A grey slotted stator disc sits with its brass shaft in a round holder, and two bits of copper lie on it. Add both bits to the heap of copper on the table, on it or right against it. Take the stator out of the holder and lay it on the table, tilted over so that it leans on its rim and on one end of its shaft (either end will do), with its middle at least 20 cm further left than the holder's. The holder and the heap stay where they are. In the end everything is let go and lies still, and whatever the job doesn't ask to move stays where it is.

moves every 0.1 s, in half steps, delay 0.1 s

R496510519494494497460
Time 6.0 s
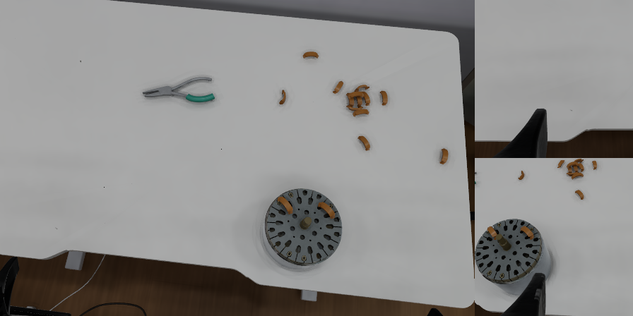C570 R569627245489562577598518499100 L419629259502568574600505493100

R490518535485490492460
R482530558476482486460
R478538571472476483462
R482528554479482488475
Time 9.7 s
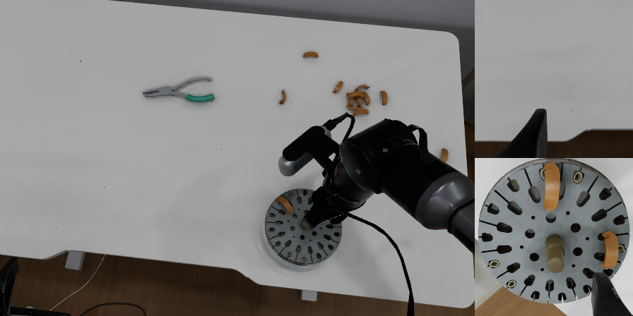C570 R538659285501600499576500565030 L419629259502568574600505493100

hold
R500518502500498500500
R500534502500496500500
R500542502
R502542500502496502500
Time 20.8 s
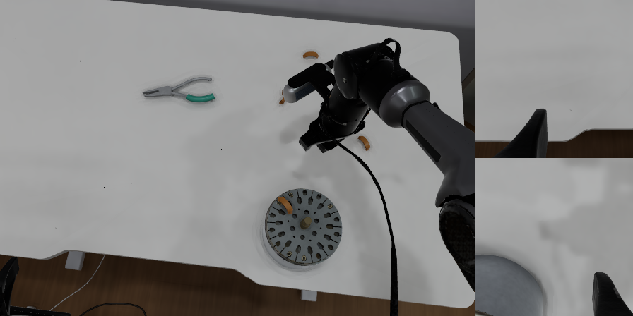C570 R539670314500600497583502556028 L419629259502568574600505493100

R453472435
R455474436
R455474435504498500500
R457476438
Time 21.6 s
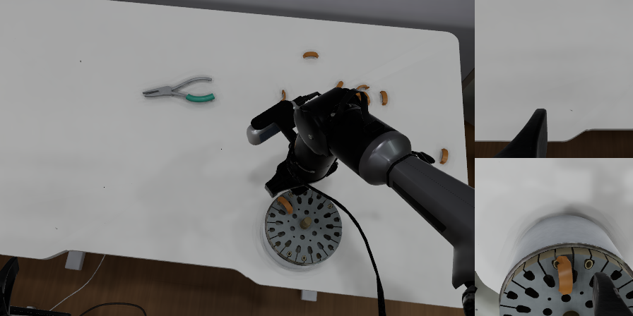C570 R525663295500600497582502557028 L419629259502568574600505493100

R483490474
R487490477
R492492481
R492494483
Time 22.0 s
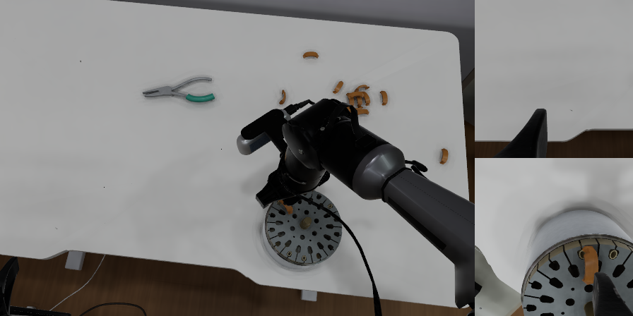C570 R522661291500600498581501558028 L419629259502568574600505493100

R494494483
R494494483
R494494485
R497496490
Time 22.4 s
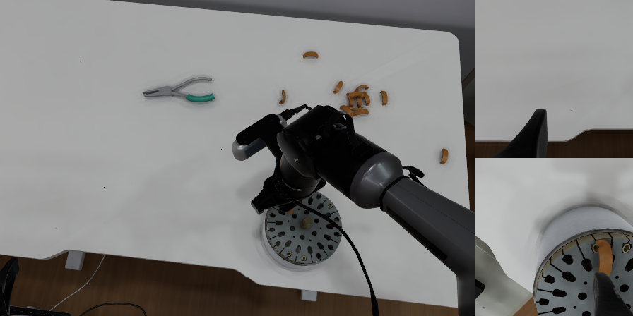C570 R521661289500600499582501558028 L419629259502568574600505493100

R499498494
R504498496
R504498496
R504498498
R504498498
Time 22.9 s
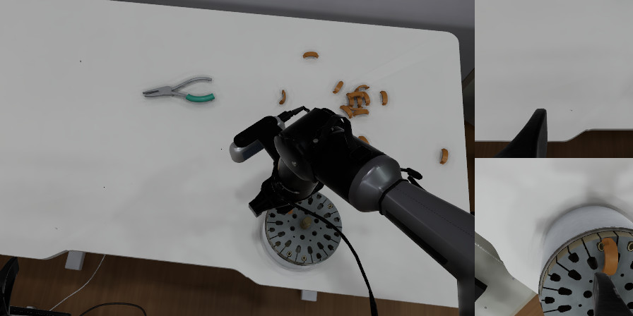C570 R520660288500600499582501558028 L419629259502568574600505493100

R504500498
hold
hold
hold
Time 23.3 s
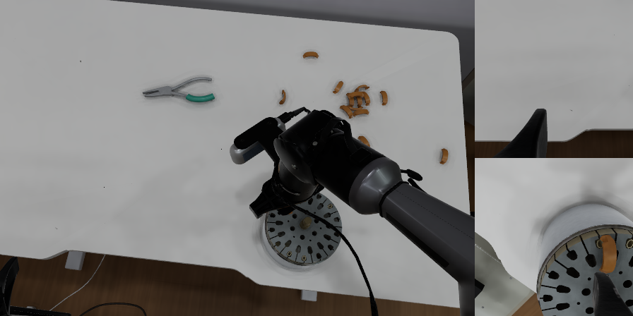C570 R521660288501600499581500558028 L419629259502568574600505493100

hold
R500518500500496500500
R500532500500494500500
R498540500500492500500
R496542502500492500500
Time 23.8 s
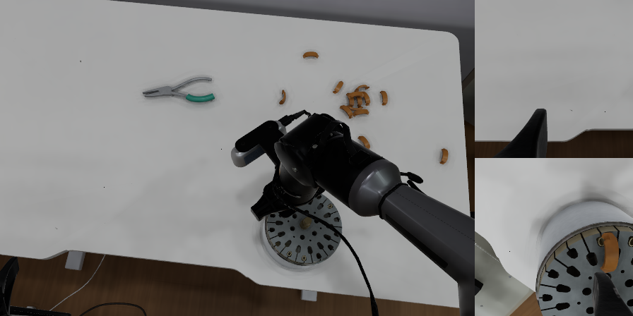C570 R521663287501600499581500559028 L419629259502568574600505493100

R496538502500494500500
R498534502
R498530502500494500500
R498528502500494500500
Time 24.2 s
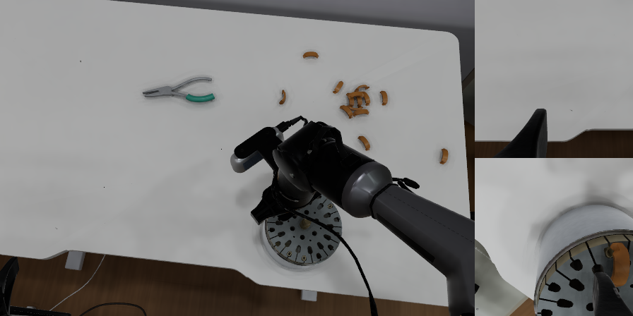C570 R521667287501600499580500560028 L419629259502568574600505493100

R498528502500494500500
R498528502
R498522502
R498516502
